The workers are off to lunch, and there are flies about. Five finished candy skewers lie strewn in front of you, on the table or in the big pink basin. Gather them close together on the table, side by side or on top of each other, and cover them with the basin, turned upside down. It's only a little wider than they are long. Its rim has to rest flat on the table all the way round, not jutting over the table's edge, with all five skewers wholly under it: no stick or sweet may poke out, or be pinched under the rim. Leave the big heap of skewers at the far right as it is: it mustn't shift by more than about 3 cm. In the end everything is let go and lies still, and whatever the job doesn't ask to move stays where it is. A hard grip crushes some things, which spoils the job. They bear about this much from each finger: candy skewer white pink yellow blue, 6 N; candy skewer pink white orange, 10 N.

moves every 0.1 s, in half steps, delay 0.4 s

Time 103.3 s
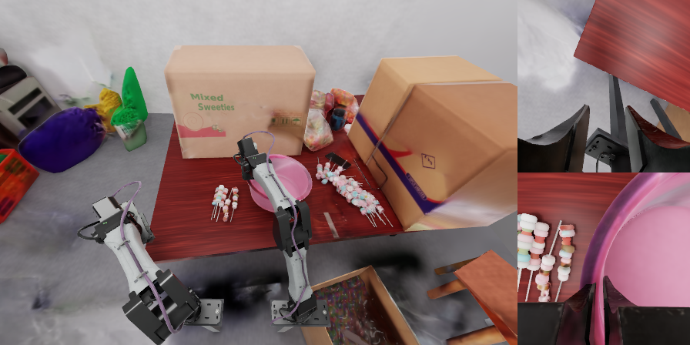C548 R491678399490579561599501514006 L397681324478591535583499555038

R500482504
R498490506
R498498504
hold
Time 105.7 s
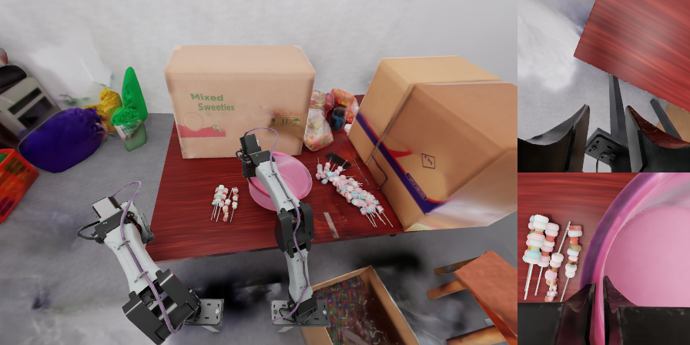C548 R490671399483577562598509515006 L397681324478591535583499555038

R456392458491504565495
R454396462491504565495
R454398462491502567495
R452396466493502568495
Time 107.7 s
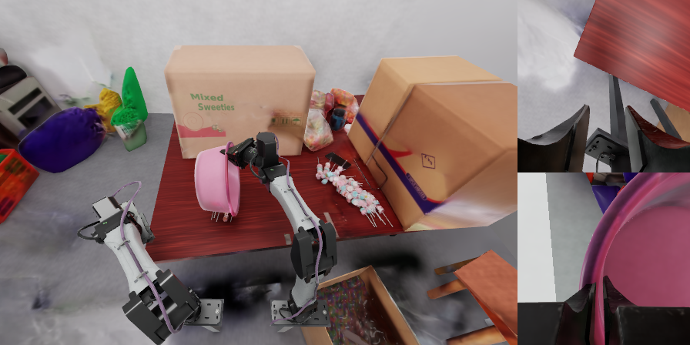C548 R465630390425515565515599494006 L397681324478591535583499555038

R470540507503504566495
R480544505503504558495
R492530498504504548495
R500512492508504540495
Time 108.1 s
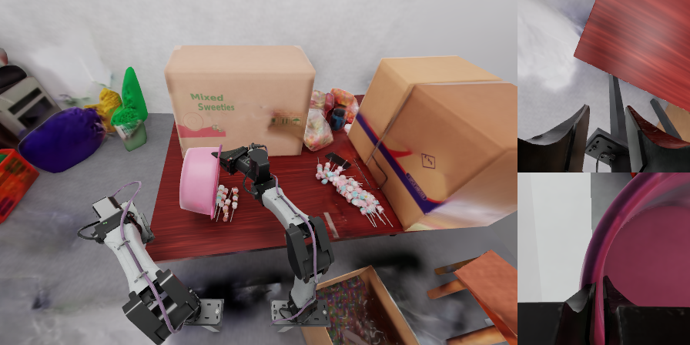C548 R457631388424492565487599497006 L397681324478591535583499555038

R505504488508502532495
R505510486505502526495
R501520488503500522495
R499526488499500520495
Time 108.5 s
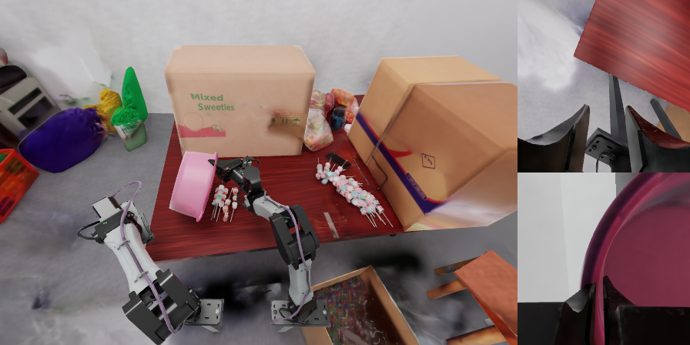C548 R452642391428480566469595495006 L397681324478591535583499555038

R498528490497500518495
R497528488497500516495
R498526490497498516495
R500526490497498516495
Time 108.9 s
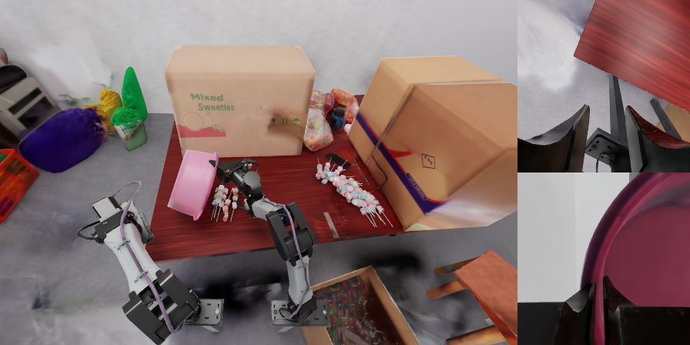C548 R453643390430473566464593500006 L397681324478591535583499555038

R500524490497498516495
R499518488497500514495
R501514488497500514495
R501512488497500514495
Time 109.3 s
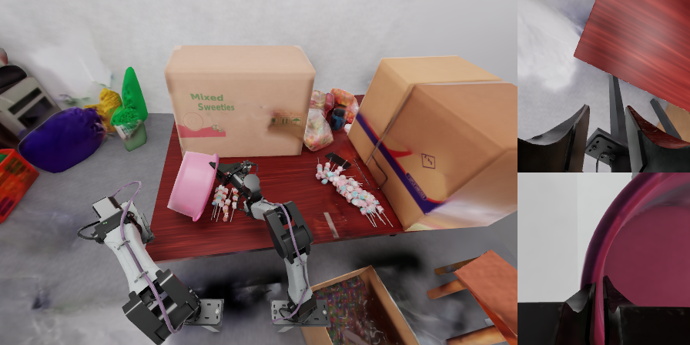C548 R453646390430471566462593500006 L397681324478591535583499555038

R499512488495498514495
R499512488495498514495
R500510490497498512495
R502502494498500508495
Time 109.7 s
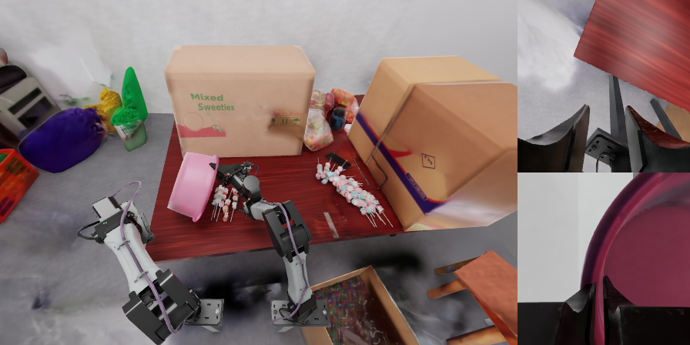C548 R453647390431471566462592501006 L397681324478591535583499555038

R506490496502500506495
R506486498504500506495
R504488498
R502494500
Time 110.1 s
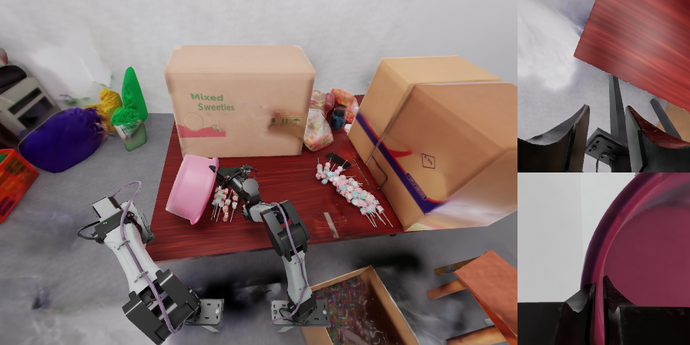C548 R452650389431471566459591497006 L397681324478591535583499555038

hold
hold
R500504502
R500504502
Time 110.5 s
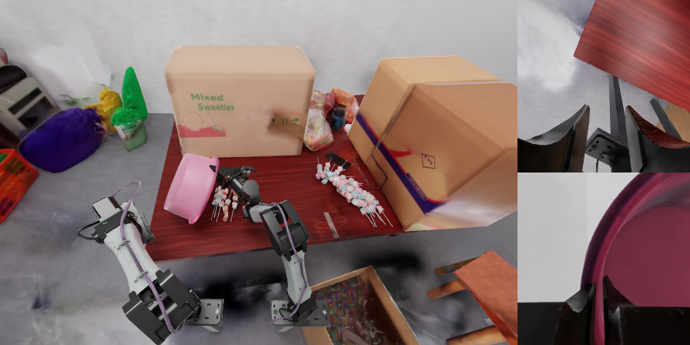C548 R453648389432467566455589499006 L397681324478591535583499555038

R500504502
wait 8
R496510500510506494495
R494516498519512489495
R494526498525514487495
R496526496527514489495
R496518490526512493495
R495510488520508497495
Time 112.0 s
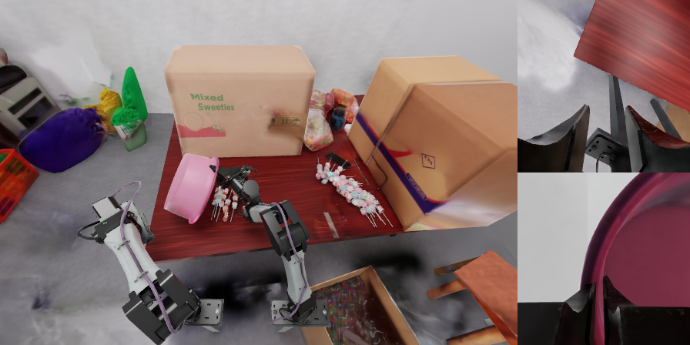C548 R453649389432467566456590500006 L397681324478591535583499555038

R497502486516506501495
R497502486512504501495
R499504488510502502495
R499510488508502502495
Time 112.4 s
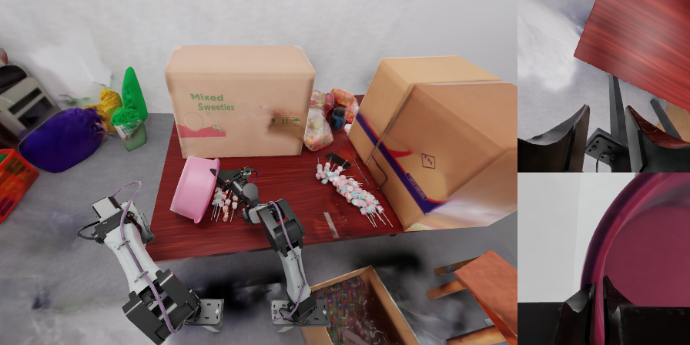C548 R452656390434467567463593509006 L397681324478591535583499555038

R498512490508502502495
R498510490
R498510492
R496508492
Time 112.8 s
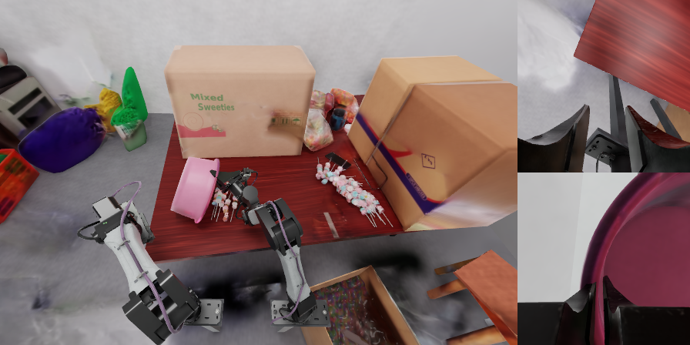C548 R452657390434464566463592513006 L397681324478591535583499555038

R496508492
R496508494
R496508494
R496508496
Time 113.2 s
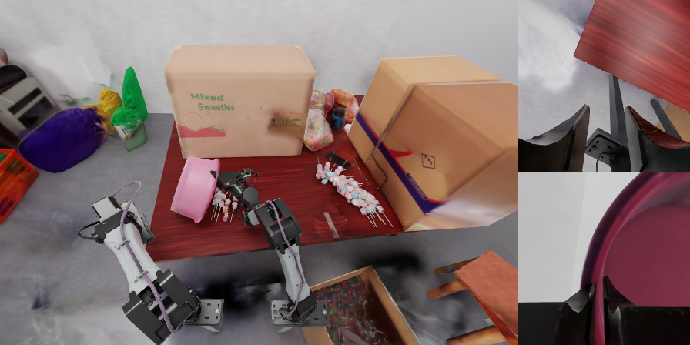C548 R452657389435462566462591515006 L397681324478591535583499555038

R498508498
R498508500
R498508502
R498508502
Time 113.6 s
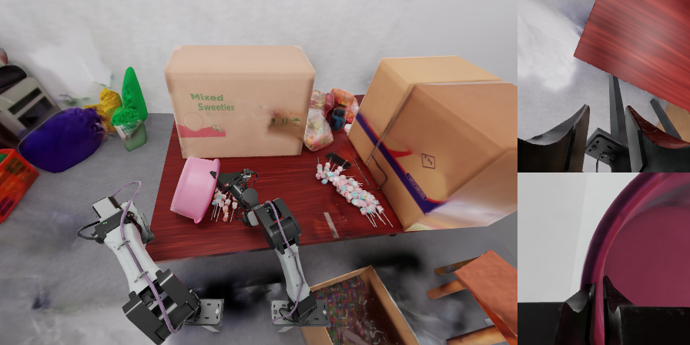C548 R452657389435461566462591516006 L397681324478591535583499555038

R498508502
R498506502
R498506502
R498506502
R498506502
R498506502
R498506502
R498506502
R498506502
R498506502
R498506502
R498506502
R498506502
R498506502
R498506502498500498509
R498506502
R498506502
R498506502
R498506502
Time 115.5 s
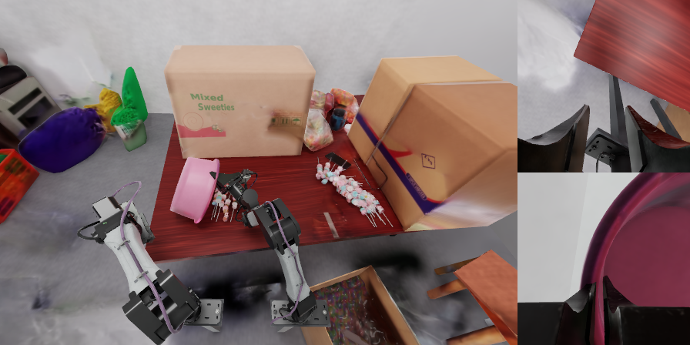C548 R452657388436461566462591517006 L397681324478591535583499555038

R514514501492496494500
R532522500486492491500
R552534497477488485500
R566540493469482481500
R567544487471478477509
R563546477475472473500
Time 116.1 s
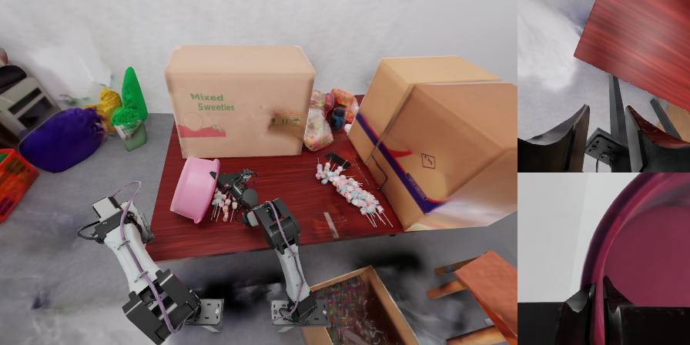C548 R452657388436461566462591517006 L397681324478591535583499555038

R537538474481474477509
R537548472487476473500
R541556470490480468509
R530548466495480470500
